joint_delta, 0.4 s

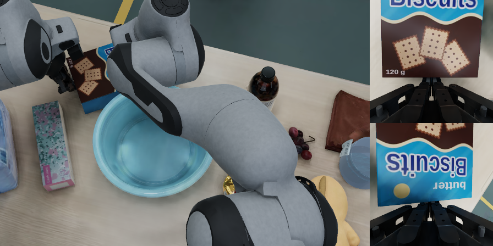R joints 21 68 27 -57 -17 135 -139, 663 268 45, 10 30 -95, 72 64 28, 1. L joints 24 26 -7 -124 -15 149 33, 544 402 42, 6 -17 -98, -73 -68 7, 1. Camera 122 -48 1037, 39 14 -91, 35 -94 0

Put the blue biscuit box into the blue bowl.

R473421522413505539505499 L482420507474517490472499
